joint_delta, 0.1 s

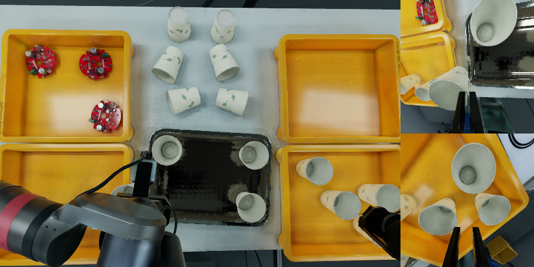R joints -28 -110 69 -131 -52 36 14, 102 -427 114, -8 -9 -99, -70 -70 12, 18. L joints -69 46 -69 -140 57 109 -8, 176 122 164, 4 15 -99, -13 -98 -15, 3. Camera 293 8 691, 7 -3 -100, -1 -100 3

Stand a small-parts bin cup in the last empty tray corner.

R504495504507496493494501 L474383448571476496467498
